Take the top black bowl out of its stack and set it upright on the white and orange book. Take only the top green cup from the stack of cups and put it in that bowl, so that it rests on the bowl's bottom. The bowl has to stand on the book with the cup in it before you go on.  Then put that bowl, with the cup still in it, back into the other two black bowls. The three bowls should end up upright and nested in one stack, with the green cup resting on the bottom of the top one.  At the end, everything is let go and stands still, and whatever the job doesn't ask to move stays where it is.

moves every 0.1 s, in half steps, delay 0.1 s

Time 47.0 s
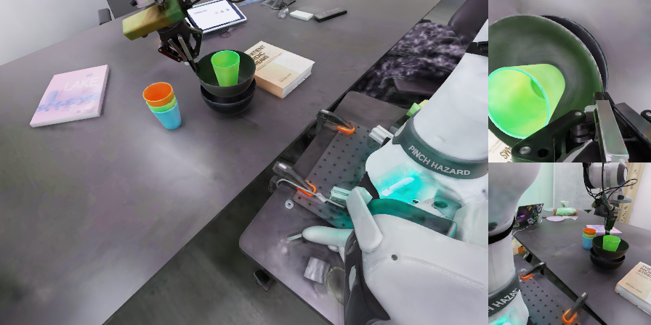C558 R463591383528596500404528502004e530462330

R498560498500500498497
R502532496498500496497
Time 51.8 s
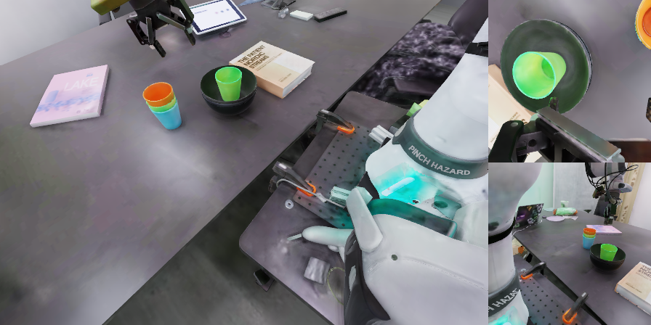C558 R455577383530595499405530502089e530462329

hold
hold
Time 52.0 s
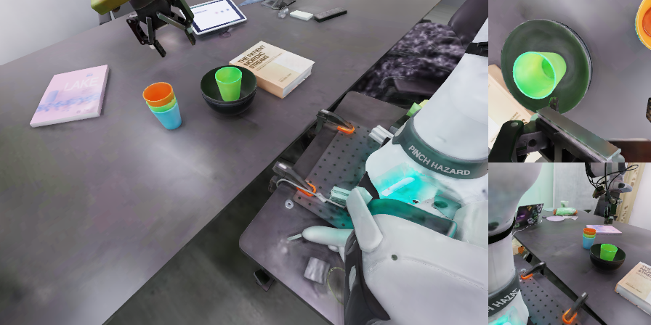C558 R455576383530595499405530502089e530462329

done
